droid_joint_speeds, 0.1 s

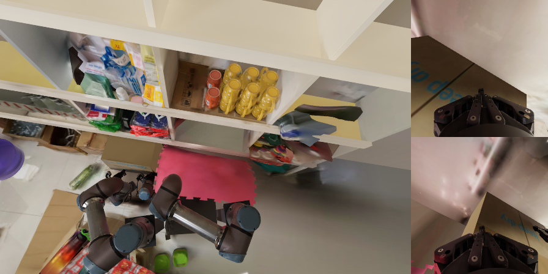R joints 145 11 64 -187 -124 34, 412 279 249, 64 -7 -76, -18 96 -23, 0. L joints 121 35 53 -209 -123 9, 490 553 102, 66 -26 -71, -7 92 -39, 0. Camera 76 -3 1923, 34 -12 -93, -14 -99 7

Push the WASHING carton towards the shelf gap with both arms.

[0.00, -0.01, -0.01, 0.05, -0.02, -0.01, 1.00, -0.01, -0.04, 0.04, 0.03, 0.00, 0.03, 1.00]
